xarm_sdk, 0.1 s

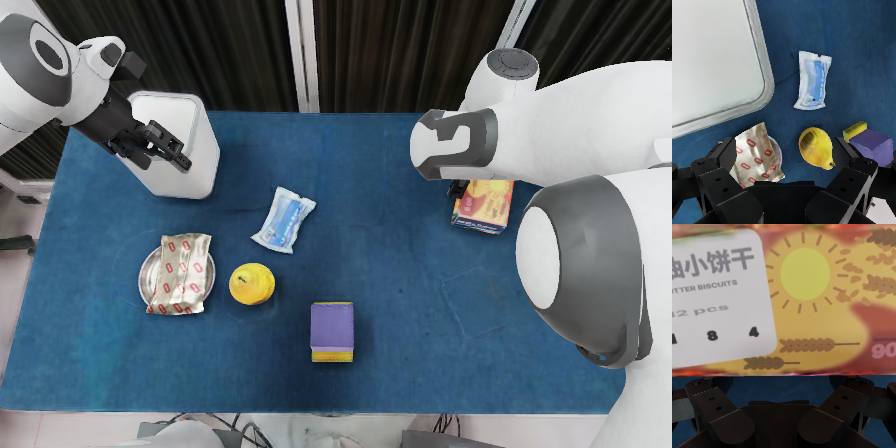R 570 -190 19, 0 -1 -100, -98 19 0, 85. L 442 311 213, -9 -40 -91, -20 -89 41, 85. Camera 112 12 865, 36 3 -93, 9 -100 0
right.set_servo_cartesian([569.6, -190.2, 19.3, 179.9, -0.6, -100.9])
right.set_gripper_position(849)
left.set_servo_cartesian([441.6, 310.9, 212.6, 156.0, -0.1, -12.7])
left.set_gripper_position(845)

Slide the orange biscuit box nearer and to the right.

right.set_servo_cartesian([567.5, -197.5, 20.4, 180.0, -0.5, -100.7])
left.set_servo_cartesian([441.4, 310.8, 212.7, 156.0, -0.1, -12.7])
left.set_gripper_position(850)
